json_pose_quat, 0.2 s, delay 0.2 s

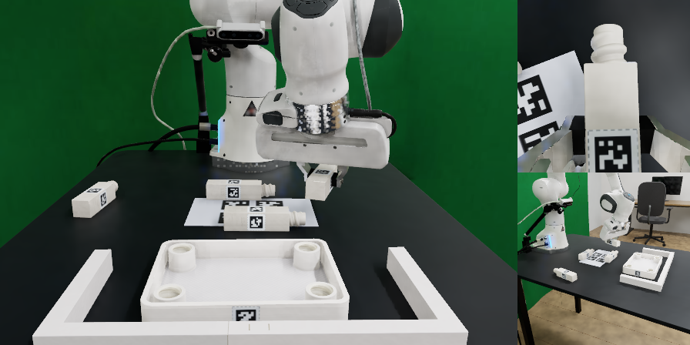R 327 94 73, -37 18 -91, 42 91 1, 30. Camera 1016 -68 279, -96 8 -28, 8 100 1
{"arm": {"position": [0.327, 0.094, 0.073], "rotation": [0.205, -0.208, -0.955, -0.050], "gripper": 0.030}}

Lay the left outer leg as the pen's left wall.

{"arm": {"position": [0.290, 0.050, 0.077], "rotation": [0.207, -0.043, -0.977, -0.008], "gripper": 0.000}}
